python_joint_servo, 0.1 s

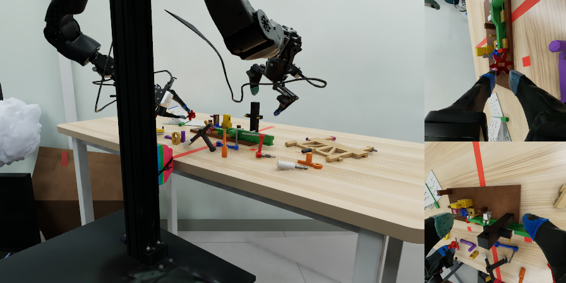R joints 34 15 -18 59 54 -13 -66, 399 -102 119, 33 44 -84, -15 -85 -51, 94. L joints -5 -49 57 85 39 12 -1, 273 109 80, 69 -54 -48, -49 13 -86, 18. Camera -400 -547 230, 75 61 -25, 63 -77 0
right.servo_j([0.600, 0.258, -0.311, 1.024, 0.938, -0.221, -1.153])
right.gripper.move(0.094)
left.servo_j([-0.087, -0.850, 1.003, 1.477, 0.687, 0.208, -0.014])
left.gripper.move(0.018)

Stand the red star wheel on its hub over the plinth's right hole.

left.servo_j([-0.060, -0.784, 0.962, 1.481, 0.575, 0.215, 0.038])
left.gripper.move(0.000)
